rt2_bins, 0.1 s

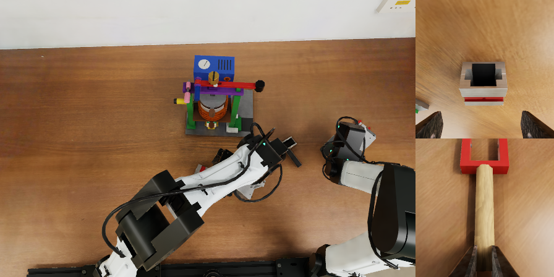R 337 -405 16, 47 -53 -71, -75 -66 0, 13. L 254 9 68, 21 45 -87, -91 42 -1, 65. Camera 70 30 787, 37 -2 -93, -3 -100 1

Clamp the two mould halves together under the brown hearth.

0 128 128 131 128 128 128 255 128 128 128 124 126 132 71
